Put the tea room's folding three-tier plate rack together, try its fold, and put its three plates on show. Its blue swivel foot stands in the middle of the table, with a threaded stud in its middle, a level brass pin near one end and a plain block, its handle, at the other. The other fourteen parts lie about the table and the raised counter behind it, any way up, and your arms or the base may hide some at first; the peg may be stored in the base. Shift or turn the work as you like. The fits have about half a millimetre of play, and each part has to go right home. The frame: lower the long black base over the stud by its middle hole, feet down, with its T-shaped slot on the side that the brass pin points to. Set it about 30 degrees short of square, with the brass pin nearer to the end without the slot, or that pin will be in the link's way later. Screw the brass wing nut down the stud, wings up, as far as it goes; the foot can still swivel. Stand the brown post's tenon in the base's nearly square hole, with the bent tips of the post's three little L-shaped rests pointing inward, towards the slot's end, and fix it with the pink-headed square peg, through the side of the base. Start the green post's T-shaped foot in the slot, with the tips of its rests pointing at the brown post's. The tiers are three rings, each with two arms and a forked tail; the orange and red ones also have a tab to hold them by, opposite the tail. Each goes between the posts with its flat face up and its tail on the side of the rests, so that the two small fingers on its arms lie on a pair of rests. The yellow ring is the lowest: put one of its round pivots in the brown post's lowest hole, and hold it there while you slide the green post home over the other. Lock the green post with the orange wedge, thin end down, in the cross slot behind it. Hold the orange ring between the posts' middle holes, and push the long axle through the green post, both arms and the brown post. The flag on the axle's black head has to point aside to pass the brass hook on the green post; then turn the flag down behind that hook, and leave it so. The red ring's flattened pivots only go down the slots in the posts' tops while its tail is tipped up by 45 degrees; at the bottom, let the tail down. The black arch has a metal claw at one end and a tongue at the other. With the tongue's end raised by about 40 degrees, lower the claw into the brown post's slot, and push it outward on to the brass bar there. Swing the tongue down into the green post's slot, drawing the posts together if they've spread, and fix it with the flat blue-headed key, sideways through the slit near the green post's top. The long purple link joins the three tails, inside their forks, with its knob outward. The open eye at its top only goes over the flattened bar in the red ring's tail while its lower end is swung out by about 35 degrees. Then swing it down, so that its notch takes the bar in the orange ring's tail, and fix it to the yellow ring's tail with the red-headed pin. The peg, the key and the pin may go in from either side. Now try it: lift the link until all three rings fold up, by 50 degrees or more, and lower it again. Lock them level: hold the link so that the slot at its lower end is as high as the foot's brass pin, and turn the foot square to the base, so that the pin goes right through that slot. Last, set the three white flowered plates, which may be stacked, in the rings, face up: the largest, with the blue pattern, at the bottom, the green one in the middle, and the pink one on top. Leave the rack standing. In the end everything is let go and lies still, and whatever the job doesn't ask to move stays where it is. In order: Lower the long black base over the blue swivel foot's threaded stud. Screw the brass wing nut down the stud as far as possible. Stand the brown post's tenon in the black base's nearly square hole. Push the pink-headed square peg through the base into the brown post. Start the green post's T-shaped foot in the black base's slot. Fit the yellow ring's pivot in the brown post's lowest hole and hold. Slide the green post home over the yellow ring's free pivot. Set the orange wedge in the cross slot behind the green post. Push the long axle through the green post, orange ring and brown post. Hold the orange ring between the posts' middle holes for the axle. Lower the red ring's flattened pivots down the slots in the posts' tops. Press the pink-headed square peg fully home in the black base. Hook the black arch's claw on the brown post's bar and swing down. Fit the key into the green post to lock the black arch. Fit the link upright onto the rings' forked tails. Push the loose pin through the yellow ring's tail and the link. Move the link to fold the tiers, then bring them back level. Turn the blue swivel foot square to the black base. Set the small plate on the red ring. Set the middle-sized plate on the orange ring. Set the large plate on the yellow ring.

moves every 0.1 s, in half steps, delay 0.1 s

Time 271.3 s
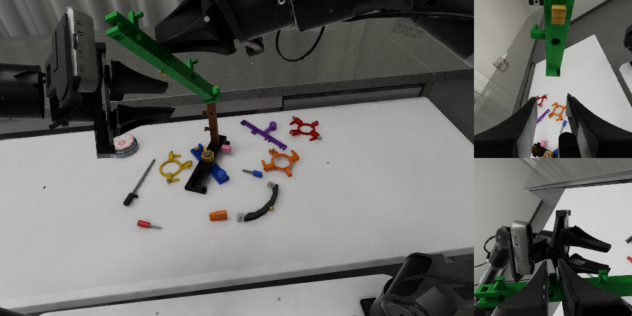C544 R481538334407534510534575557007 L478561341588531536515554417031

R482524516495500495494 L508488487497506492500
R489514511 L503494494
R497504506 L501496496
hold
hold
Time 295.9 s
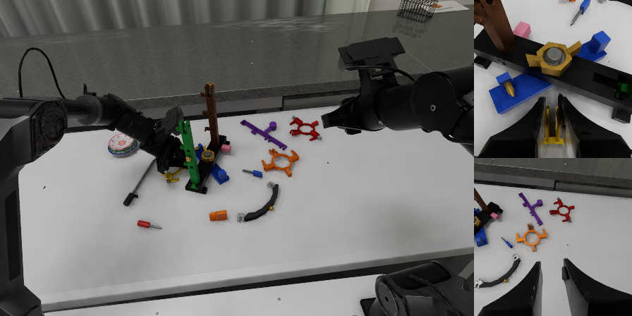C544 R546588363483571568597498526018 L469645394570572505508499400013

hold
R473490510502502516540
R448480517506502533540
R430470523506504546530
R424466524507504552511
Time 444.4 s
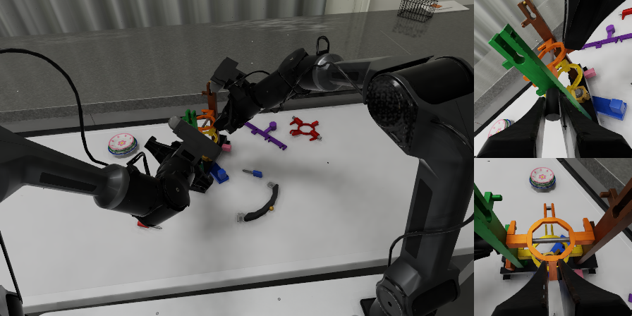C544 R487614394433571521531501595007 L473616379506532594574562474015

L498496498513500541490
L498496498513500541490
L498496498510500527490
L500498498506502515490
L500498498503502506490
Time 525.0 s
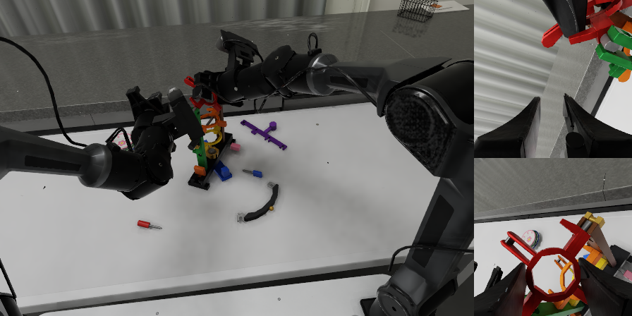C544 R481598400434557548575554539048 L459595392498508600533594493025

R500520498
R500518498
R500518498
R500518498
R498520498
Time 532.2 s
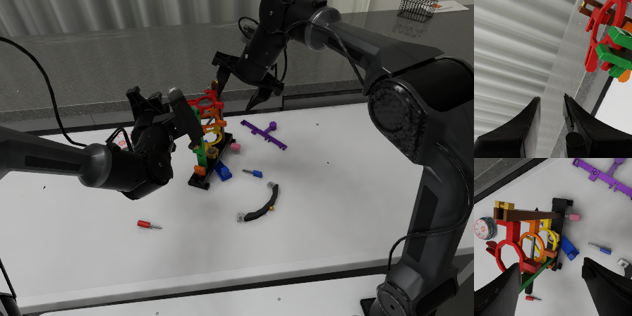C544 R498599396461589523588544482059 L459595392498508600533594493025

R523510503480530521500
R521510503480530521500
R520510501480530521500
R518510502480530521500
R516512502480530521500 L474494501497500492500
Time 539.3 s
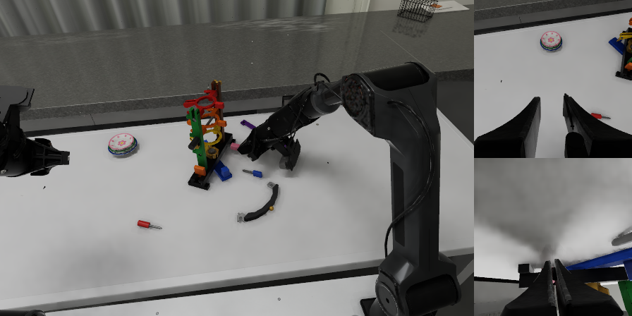C544 R499644404434571525464499407000 L420594349499572569600506496025

R495502509
R497500508
R501500508
R505500507
R507500507
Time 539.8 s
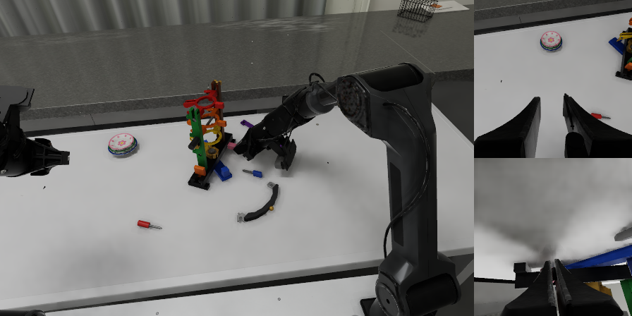C544 R497644404434571525463498407000 L420594349499572569600506496025

R507500507
R505500505
R502500504
hold
hold
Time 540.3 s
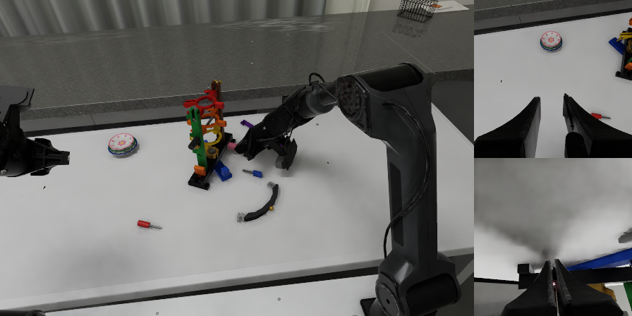C544 R498645405435571526462499407000 L420594349499572569600506496025

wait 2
R498498500
R496498501
R494498503
R494498503
R496500502
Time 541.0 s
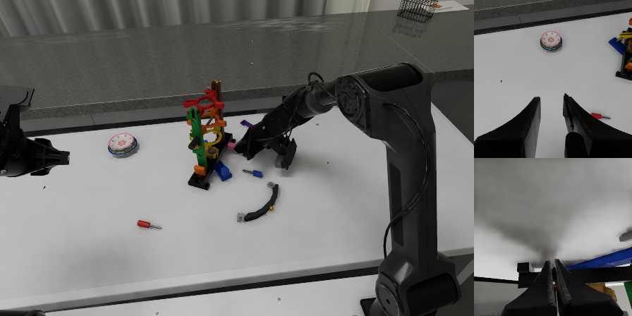C544 R497644405435571526463500407000 L420594349499572569600506496025

hold
hold
hold
R521504493500500502522
R544504484498500502522
R539496457499490496514
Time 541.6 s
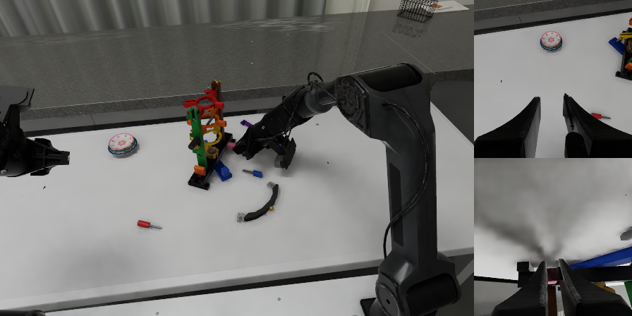C544 R498645405435571526463500407015 L420594349499572569600506496025

R528480436499482492500
R510468418500474488500
R502470407502468482500
R498480422498474486500
R502484419498474482500
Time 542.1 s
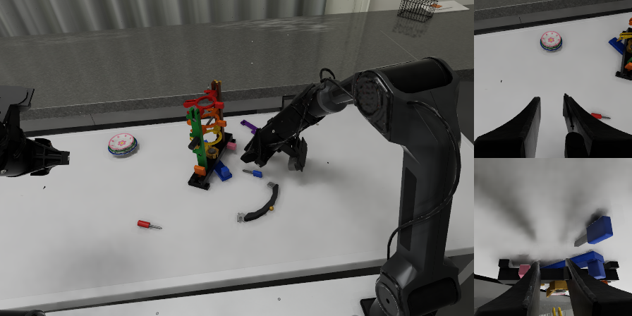C544 R502640392438577518477505403022 L420594349499572569600506496025

R507486414499474480500
R510490424500478482500
R514492422501476478500
R521494417503472473500
R520500435501478480500
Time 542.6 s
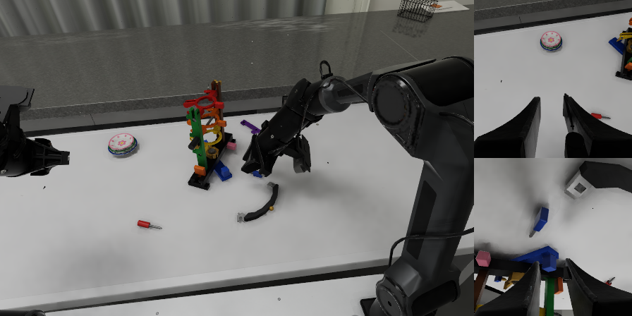C544 R503635380445583512493510401022 L420594349499572569600506496025

R524502436501476478500
R528502434502472471500
R531504429504468467500
R534506433504466465500
R529512456501476476500
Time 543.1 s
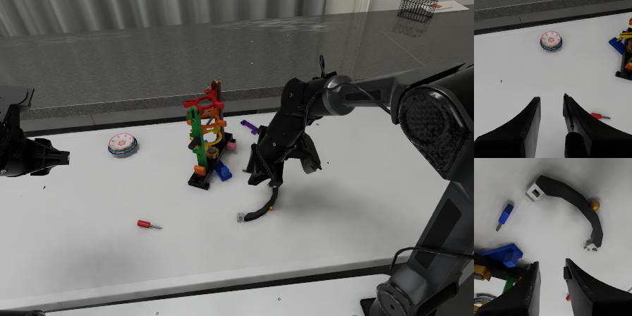C544 R506631367458590506515513402022 L420594349499572569600506496025

R526516464499474474500
R524518465498470472500
R520518465498464468500
R516516472498462466500
R514522484496468472500
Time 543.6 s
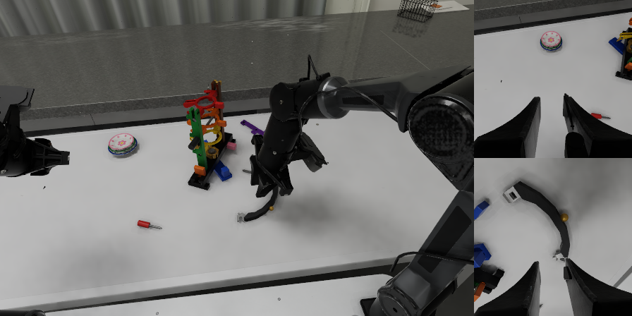C544 R509631359472596499537510408022 L420594349499572569600506496025

R515532490495478476500
R515540494495484480500
R515540494496484482500
R515538494496484482500
R516538496496484482500
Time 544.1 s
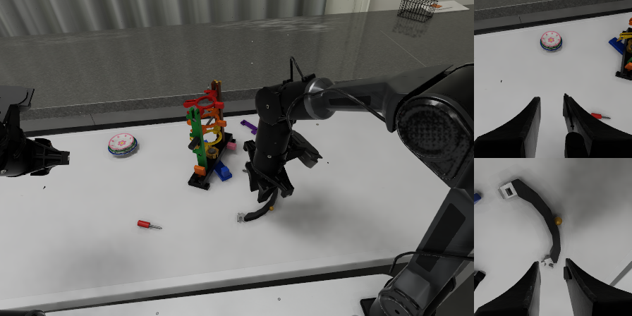C544 R510633357482598495550505414022 L420594349499572569600506496025

R514532496496488484500
R514528498496492488500
R514522498497494490500
R514522498497494490500
R514522498497496490500
R514522498497496490500
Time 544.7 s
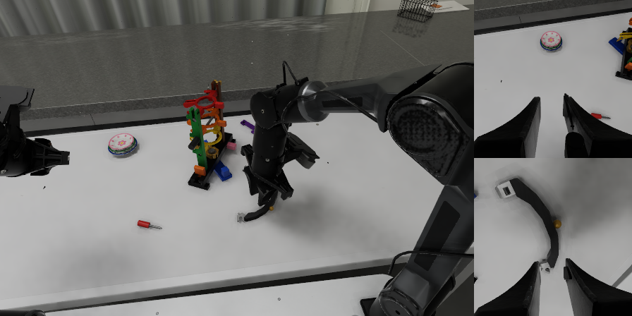C544 R510635357486599494553502415022 L420594349499572569600506496025

R512518498499496492500
R510510499499498494500
R506506497
R504504498
R504504498
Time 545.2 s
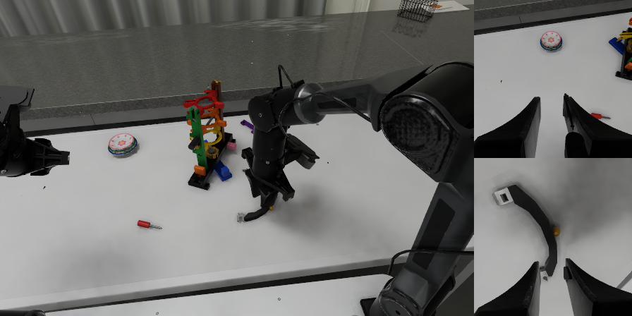C544 R511637357489599493555501416022 L420594349499572569600506496025

R504502498
R502502498
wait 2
R498516496
R496528497
R494532499498500502500
R490528503
R490522503
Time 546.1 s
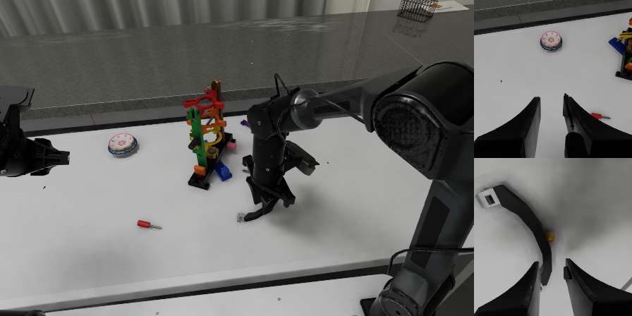C544 R512641356491599492555498417022 L420594349499572569600506496025

R490518501
R490516501
R490516501
R490516499
R490512499
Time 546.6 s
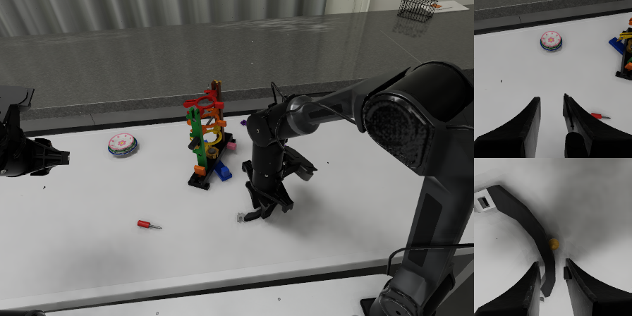C544 R511646356491599492555498417022 L420594349499572569600506496025

R490506501
R492502501
R492500501
R492500501
R492500501
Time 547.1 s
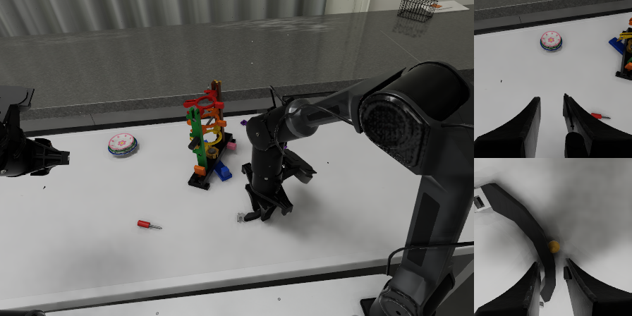C544 R511647356490599492555498417022 L420594349499572569600506496025

R494500501
hold
hold
hold
R500500500500500500478
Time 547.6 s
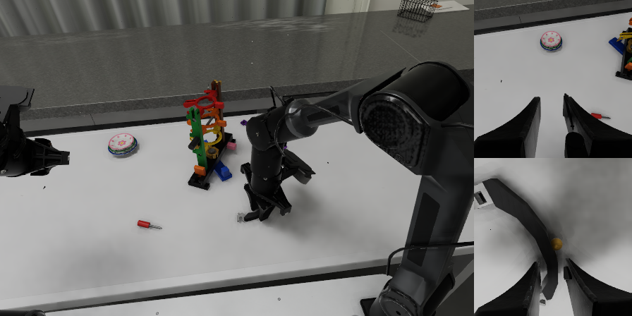C544 R510647356489599492555499416022 L420594349499572569600506496025

R500500502500500500478
R500500500500500500491
R500500500500500498491
R500500500500500498491
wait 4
R500474500
R502450500
R503426508504494499491
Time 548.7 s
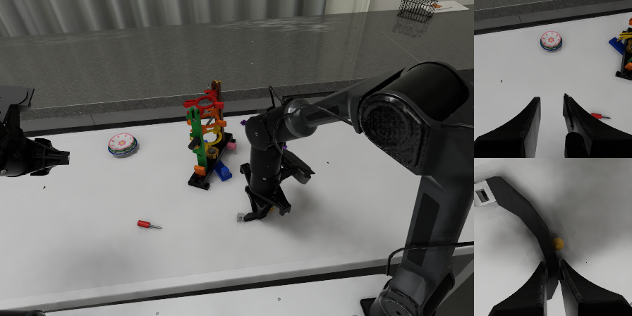C544 R510646355490599491555498417010 L420594349499572569600506496025

R502408518512488500491
R502426518512490500491
R502436528522482499491
R499438540530474500491
R497432551538466499491
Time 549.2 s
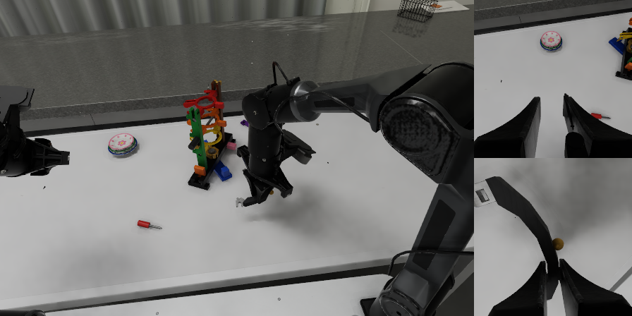C544 R510634358491600496561502421010 L420594349499572569600506496025

R495428557542464499491
R493424557544464498491
R491422558544464498491
R489416558546464498491
R486412560548464500491
